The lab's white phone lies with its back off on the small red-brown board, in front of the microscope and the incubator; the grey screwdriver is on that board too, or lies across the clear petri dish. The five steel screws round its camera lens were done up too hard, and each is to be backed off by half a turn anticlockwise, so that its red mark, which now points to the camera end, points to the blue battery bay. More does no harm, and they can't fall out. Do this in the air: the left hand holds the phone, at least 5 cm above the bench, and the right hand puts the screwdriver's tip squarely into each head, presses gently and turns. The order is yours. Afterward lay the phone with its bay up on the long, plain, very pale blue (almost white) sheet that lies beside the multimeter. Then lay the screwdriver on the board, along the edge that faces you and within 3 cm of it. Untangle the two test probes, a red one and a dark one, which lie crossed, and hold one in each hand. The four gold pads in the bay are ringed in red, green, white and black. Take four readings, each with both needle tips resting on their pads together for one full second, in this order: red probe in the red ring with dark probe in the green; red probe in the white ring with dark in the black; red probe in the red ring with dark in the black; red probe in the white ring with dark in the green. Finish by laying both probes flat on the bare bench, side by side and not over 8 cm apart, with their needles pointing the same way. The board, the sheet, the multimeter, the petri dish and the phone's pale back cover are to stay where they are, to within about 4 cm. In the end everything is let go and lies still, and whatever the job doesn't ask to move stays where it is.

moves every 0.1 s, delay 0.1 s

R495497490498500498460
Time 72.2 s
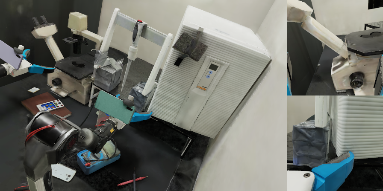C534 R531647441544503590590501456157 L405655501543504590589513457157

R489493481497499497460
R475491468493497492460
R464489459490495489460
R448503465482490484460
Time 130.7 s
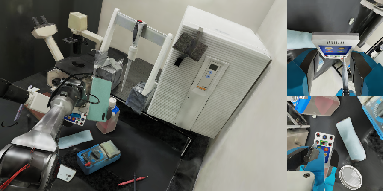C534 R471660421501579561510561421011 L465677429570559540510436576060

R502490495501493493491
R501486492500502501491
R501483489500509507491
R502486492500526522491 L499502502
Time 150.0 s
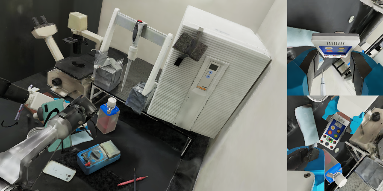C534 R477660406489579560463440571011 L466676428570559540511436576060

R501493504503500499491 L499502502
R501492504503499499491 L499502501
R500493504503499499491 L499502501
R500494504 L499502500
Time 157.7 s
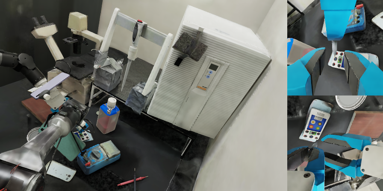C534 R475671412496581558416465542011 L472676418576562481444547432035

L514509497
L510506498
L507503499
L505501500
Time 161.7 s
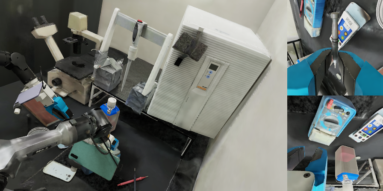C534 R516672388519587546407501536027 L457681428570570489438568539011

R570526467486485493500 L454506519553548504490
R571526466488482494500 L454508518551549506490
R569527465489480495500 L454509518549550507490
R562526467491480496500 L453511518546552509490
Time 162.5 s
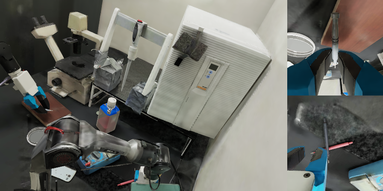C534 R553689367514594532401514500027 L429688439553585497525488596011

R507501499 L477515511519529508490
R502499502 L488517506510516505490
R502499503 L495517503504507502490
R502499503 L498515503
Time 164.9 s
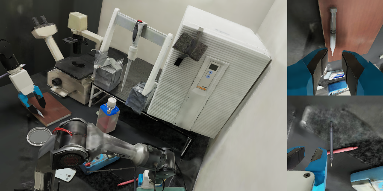C534 R556689367513594533401515497027 L422690441545589500558471576026

L536465491537512486500
L540467491540513484508
L542466492540514483508
L542465493539514482500
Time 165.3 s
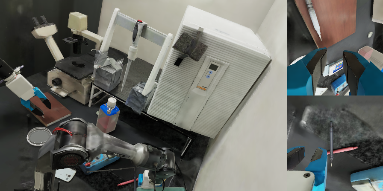C534 R556689367513594533401515497027 L433683435558579522562440551031

L543463493537514481500
L542463491535514481500
L542463490533513481500
L541463489531512481500
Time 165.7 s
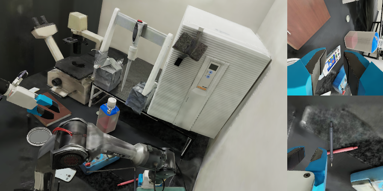C534 R556689367513594533401515497027 L446679430574557535556418514033

L540465489530512482500
L539469487527511482500
L538471485526511482500
L534473485522509483500
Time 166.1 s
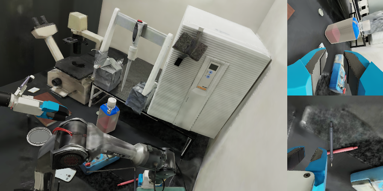C534 R556689367513594533401515497027 L461675425588531535540411478033

L529473487519508483500
L520475491514505486500
L513476494510504489500
L506479497506502492500
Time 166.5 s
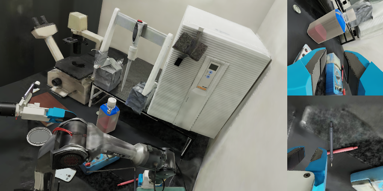C534 R556689367513594533401515497027 L470673421594516531527411462033

L502481500504501494500
L500482502503500495500
L499483503503499495500
L499483504503499495500
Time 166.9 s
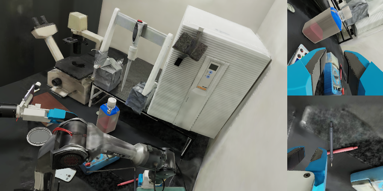C534 R556689367513594533401515497027 L470672420594514530526412461033

L499483504503499496500
L499486503502499497500
L498491503
L499492502
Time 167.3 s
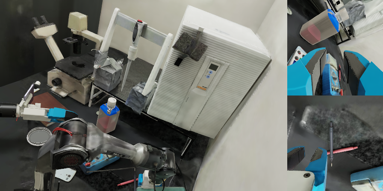C534 R556689367513594533401515497027 L471670420595511530524412459033

L499494502
L499496501
L500498501
hold
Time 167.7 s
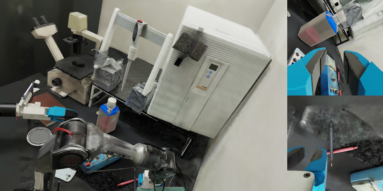C534 R556689367513594533401515497027 L470668421595510531523412459033

hold
hold
R496503496 L499496503501502499500
R493506491501499500500 L497491505502503498500
R483512482503498500500 L496496510502506499500
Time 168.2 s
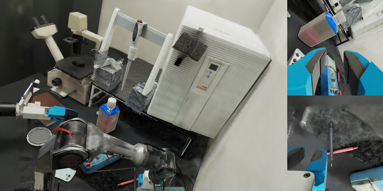C534 R556690366513594533401515497027 L470668421595510530523412458033

R478516475505497499500 L497502513502509501500
R480517476505498499500 L505504510501508501500
R483517481504498498500 L513506506500506501500
R491517491503499497500 L515506501499503501500
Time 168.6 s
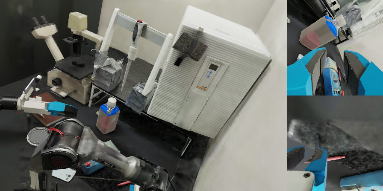C534 R548695359510592538401513496027 L469668426597509524520413455033

R497517498502499497500 L512505501
R501516502 L507505501
R503515504 L505506500
R501513503 L504507500
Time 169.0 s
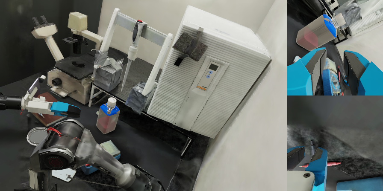C534 R547699358512591540401516495027 L472667426597508523518413454033

R499511503 L503506500
R498508503 L503506499
R497507502 L503506500
R497507500 L502506500
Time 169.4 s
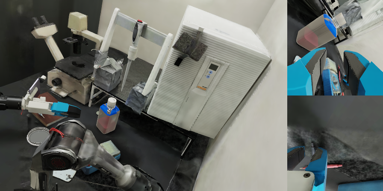C534 R548701358513590541401517496027 L472668426597509523519413454033

R497507500 L501504500
R497507500
R497507500
R497507499499500501473
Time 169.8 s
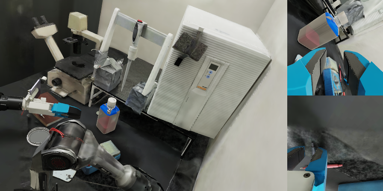C534 R548701358514590541401517496027 L473669427597510523520413455033

R497507499499500501473
R498505499499500501489
R499504498499500500494
R499503498499500500494
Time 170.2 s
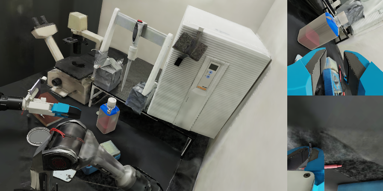C534 R547701359513590541401516496008 L473669426597510523520413455033

R499503498499500500494
R499503498
R499503498
R499498498
R499492498499500498494
R499481498499500493494
R499470499499500489494
R498462502500500488494
R496460505501501487494
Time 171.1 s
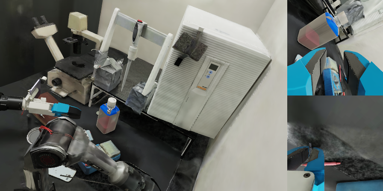C534 R546697359519590540403523495008 L473669426597510523520413455033

R476465520506502491494
R456471535510504495494
R443474547514503498494
R440473551517503500494
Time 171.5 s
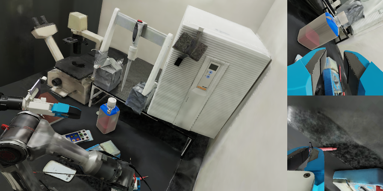C534 R537689365528586544405532497008 L473669426597510523520413455033

R441472552518502502494
R440472553519500504494
R438474554519498510494
R438474554518497514494
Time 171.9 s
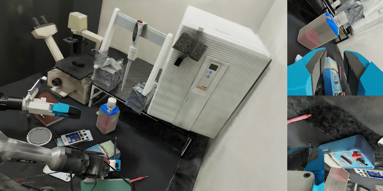C534 R517683381526577558405530502008 L473669426597510523520413455033

R439474555516497521494
R439475555514498526494
R441476556510501532494
R443476558507503536494
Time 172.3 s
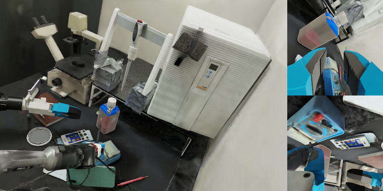C534 R495679398505572569400506500008 L473669426597510523520413455033

R452477556504507538494
R458480552501510537494
R472482540500510529494
R483484530500509521494
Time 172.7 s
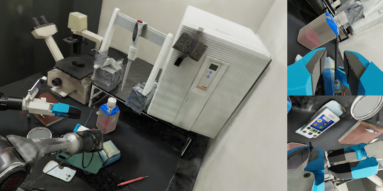C534 R477677415478568570409460509008 L473669426597510523520413455033

R492485519501505511494
R498485512503502505494
R500484509503501501494
R501485508504500500494
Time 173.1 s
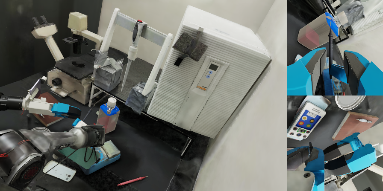C534 R475677418474567570413452514008 L473669426597510523520413455033

R502485507504500500494
R501485507503500499494
R501487506503500499494
R501491504
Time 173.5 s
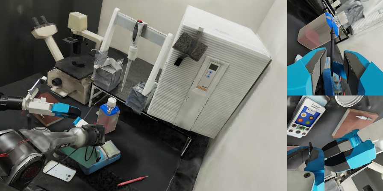C534 R475675420475566571413452514008 L473669426597510523520413455033

R500495501
R499497500
R498497500
R498499500
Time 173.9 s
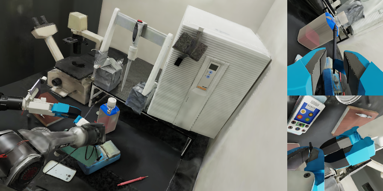C534 R476673420476565572413453513008 L473669426597510523520413455033

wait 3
L503500501
L506501502
L513502504498500499500
L517503506497499499500
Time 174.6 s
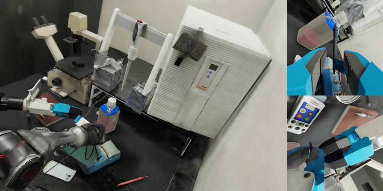C534 R476673420476565572413453513008 L475669427597510522519413455033

L518503507496499499500
L516503506496499499500
L511503505497499500500
L507503505
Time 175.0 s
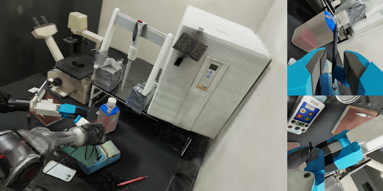C534 R476673420476565572413453513008 L480670428597509522518411457033

L504503504
L502503503
L500502502
L500502502
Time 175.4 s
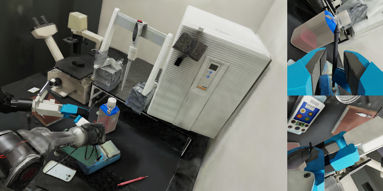C534 R476673420476565572413453513008 L481670428597509522518411458033

L500502502499499500467
L500502502499499500467
L499501502499499500482
L499502501499500500492
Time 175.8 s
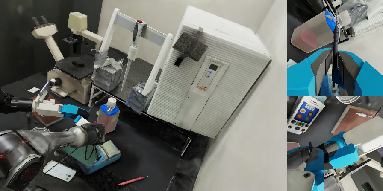C534 R476673420476565572413453513008 L482670428597509522518411458009

L499502501499500500492
L499501501499500500492
L499502501
L499501501
R500500500500500500520
R500500500500500500520
R500500500500500500513
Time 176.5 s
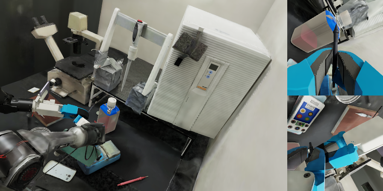C534 R476673420476565572413453513020 L481671429597509523518410460009

L501500498
L501499498
L501499498
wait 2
R502496496
R503493491
R507487483500497495500
R512485476500495490500
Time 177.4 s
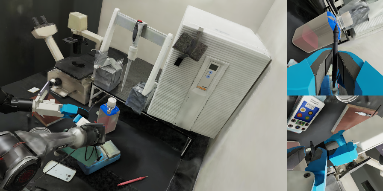C534 R476671419476564573413453513026 L481671429597510523518410460009

R523488472500488472500 L499497500496497502492
R532492470499482457500 L498495500491494503492
R540497469497476447500 L497491501478489505492
R545500468494475444500 L495486503468485505492
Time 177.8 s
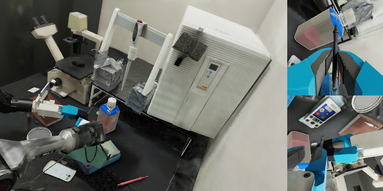C534 R483667411487569571402481500026 L481672428596515525524409465009

R549503467491473443500 L494486504459483504492
R552504468488473443500 L492488504453483503492
R552507467484470445500 L492493502448483503492
R552509466481470447500 L491496500444484502492
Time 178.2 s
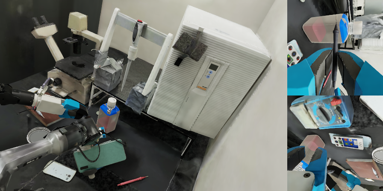C534 R496669399510577563413537468026 L480668428589534532532406510009

R552513465476468449500 L492498497442485501492
R552517464473467451500 L491499497441486501492
R550524462468465455500 L491500497441488500492
R549528461465465458500 L492503496441489500492
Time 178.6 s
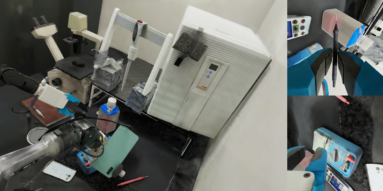C534 R511674388533580550460559430026 L478667427582553519528432567009

R547532461461463463500 L494508494442492501492
R546536461458463466500 L494509492442494501492
R540535464458465473500 L495507490448497500492
R536533467460468478500 L496503489454499499492
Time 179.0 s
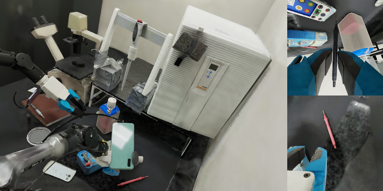C534 R525684374548582531513529405026 L476668428580559494519485597009

R527524477470476485500 L497500490466500498492
R520518484478482490500 L498497492476500498492
R512510492488490494500 L499495493486501498492
R507506496493494497500 L500493495493501498492
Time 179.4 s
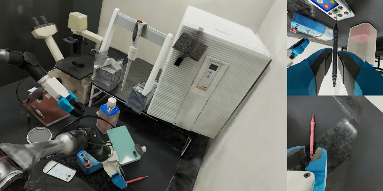C534 R533691367554582518539495408026 L475670428581554476515519597009

R504503497496497498500 L500493495496501498492
R503503498497497499500 L501493496497500498492
R503503498497498499500 L500494496497500499492
R502503499497498499500 L500495497497500499492
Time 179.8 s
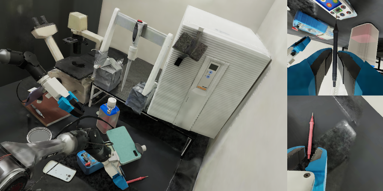C534 R533692366554582518541492409026 L475670427581553475516522596009

R502502499 L500496497
R502501498 L500496498
L500498499
hold
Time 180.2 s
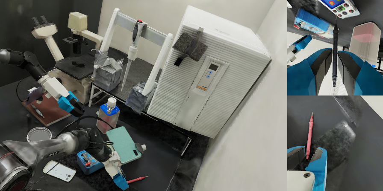C534 R534692366555582517542490410026 L475669426581552474516524596009

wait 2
R500504505501499500500 L499506501
R501506509502499501500 L498512502
R504512515503499502500 L499518501
R506515519504499502500 L499524501
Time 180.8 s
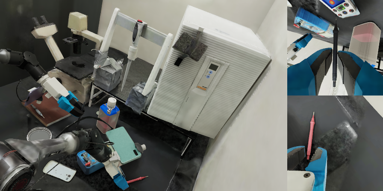C534 R534694368554582518544490411026 L475669426582551473516524596009

R508516515503500501500 L500523502
R509516509 L500519503
R509513504 L500513503
R509511502 L500509503
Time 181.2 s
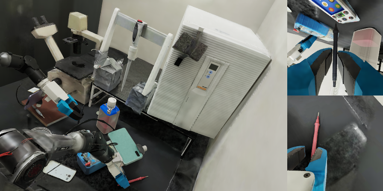C534 R536700372553582520546493411026 L475674426581551473516525595009

R507507501 L500508503
R504508499 L499508502
R501508496 L499508502
R499507495499502502500 L499508502
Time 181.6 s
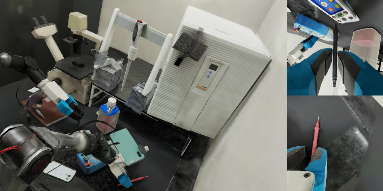C534 R539700374554581522546493411026 L475674426582551473516525596009

R498507494499502502500 L500507502
R498507494499502502500 L500504502
R497507494499503502500 L500502501
R497507494499502502500
